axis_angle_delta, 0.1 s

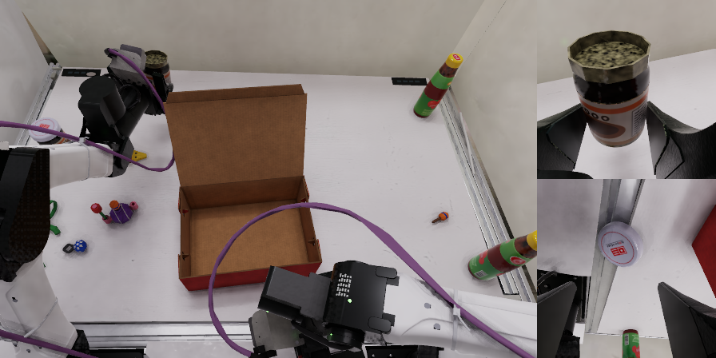R 75 -131 81, 0 3 -100, 97 23 1, 86. L 574 230 153, 97 -24 -4, -24 -97 -4, 60. Camera -1 5 702, 51 -4 -86, -2 -100 4

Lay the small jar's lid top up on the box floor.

right position: 0.0 -0.4 -0.5; rotation: -0.84 0.01 0.54 1.8; gripper: 8.6
left position: 2.7 -2.4 -0.4; rotation: -0.26 -0.81 -0.53 1.9; gripper: 1.8
